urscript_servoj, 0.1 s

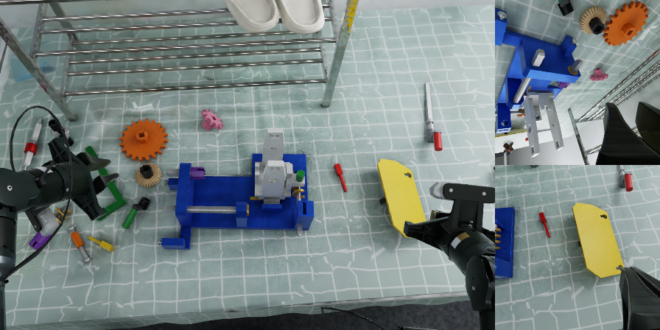R joints -7 42 -42 -1 55 1, 201 -333 210, 60 -13 -79, -18 -98 3, 0. L joints 12 68 -61 -32 60 -99, 306 237 233, 51 -36 -78, 82 47 32, 22. Camera -8 -1 899, 43 -1 -90, -5 -100 -1
servoj([-0.1279, 0.7273, -0.7349, -0.0154, 0.9671, 0.0212]) # right
rq_move(255) # right
servoj([0.2037, 1.1789, -1.0695, -0.5651, 1.0489, -1.7301]) # left
rq_move(197) # left

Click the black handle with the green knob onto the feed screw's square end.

servoj([0.2496, 1.1717, -1.0107, -0.6260, 1.0179, -1.8515]) # left
rq_move(199) # left
